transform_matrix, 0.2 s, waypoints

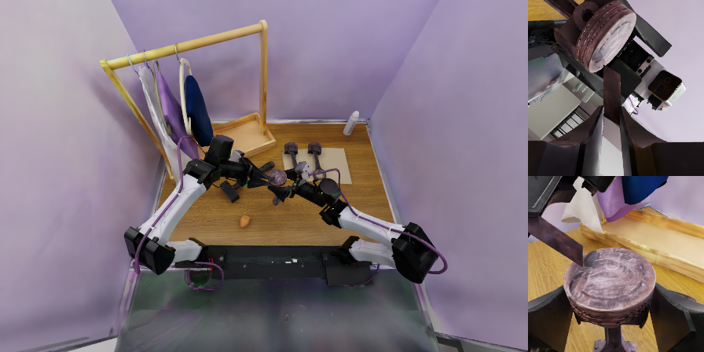R 245 -8 248, 49 87 8, 87 -49 -3, 71. L 209 27 317, 11 -86 -50, 57 -36 74, 16. Camera -143 40 976, 49 0 -87, -1 -100 0
right matrix: -0.016 0.872 0.489 0.245 -0.081 -0.488 0.869 -0.008 0.997 -0.026 0.079 0.248; gripper: 0.071
left matrix: 0.816 0.568 0.108 0.209 0.363 -0.356 -0.861 0.027 -0.451 0.742 -0.497 0.317; gripper: 0.016

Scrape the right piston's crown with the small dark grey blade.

right matrix: -0.031 0.872 0.489 0.246 -0.084 -0.489 0.868 -0.009 0.996 -0.014 0.088 0.252; gripper: 0.030
left matrix: 0.806 0.581 0.114 0.212 0.387 -0.371 -0.845 0.030 -0.449 0.724 -0.523 0.332; gripper: 0.000
